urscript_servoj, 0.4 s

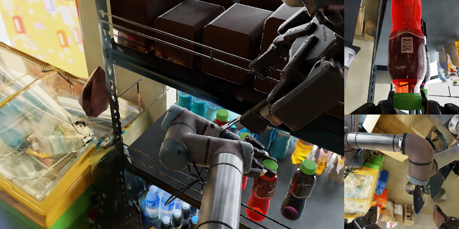R joints 114 -106 52 -72 -84 -12, 255 -17 739, 49 34 -80, -61 79 -4, 88. L joints 40 -37 50 -97 -158 98, 430 -391 230, -74 -56 -37, 60 -80 1, 42. Camera 65 233 965, 61 -47 -63, -61 -79 0
servoj([1.9863, -1.8505, 0.9100, -1.2521, -1.4611, -0.2029]) # right
rq_move(0) # right
servoj([0.6953, -0.6457, 0.8675, -1.6936, -2.7531, 1.7059]) # left
rq_move(134) # left

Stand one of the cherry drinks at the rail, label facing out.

servoj([0.6968, -0.6229, 0.8142, -1.5630, -2.7455, 1.8001]) # left
rq_move(174) # left
